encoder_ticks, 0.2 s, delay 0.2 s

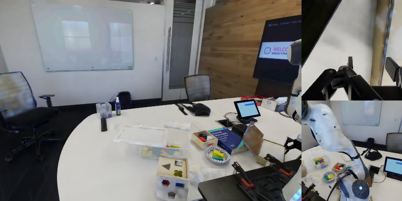R joints -39 50 -18 -117 67 151 -56, 277 -442 55, 19 12 -97, 84 50 23, 55. Camera -164 604 670, 90 -28 -35, -29 -96 2
1599,2612,1845,719,2805,3767,1410,55

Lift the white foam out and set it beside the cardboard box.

1580,2609,1859,719,2821,3759,1382,55
